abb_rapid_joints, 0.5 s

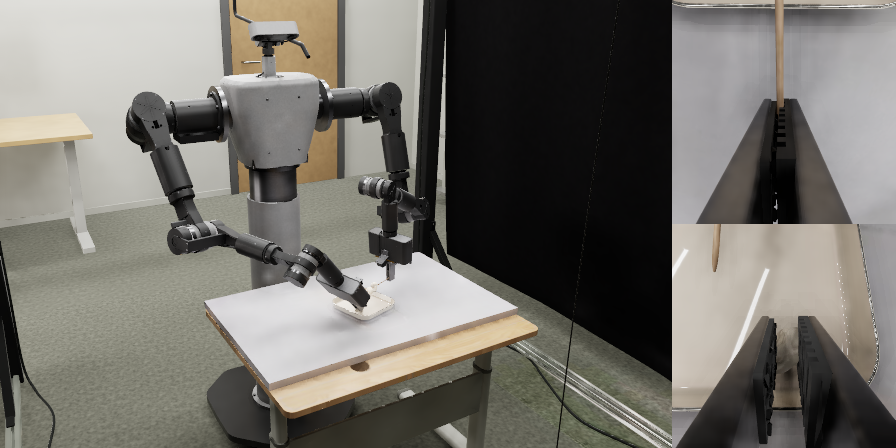R joints -57 98 66 -55 47 84 -86, 492 51 37, -19 61 -77, 96 29 0, 10. L joints -108 -89 146 -108 -16 120 11, 412 210 62, -2 6 -100, -95 -30 0, 1. Camera 1909 -781 885, -83 44 -34, 47 88 0
T_ROB_R: MoveAbsJ [-56.5,98.1,65.9,-54.6,46.6,84.2,-85.7], vmax, fine, tool0;
T_ROB_R: g_MoveTo 9.7;
T_ROB_L: MoveAbsJ [-107.6,-89.1,145.6,-107.7,-16.2,120.0,10.6], vmax, fine, tool0;
T_ROB_L: g_MoveTo 1.2;

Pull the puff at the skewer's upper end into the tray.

T_ROB_R: MoveAbsJ [-55.3,98.6,65.5,-50.3,47.3,81.8,-87.5], vmax, fine, tool0;
T_ROB_R: g_MoveTo 27.7;
T_ROB_L: g_MoveTo 0.0;
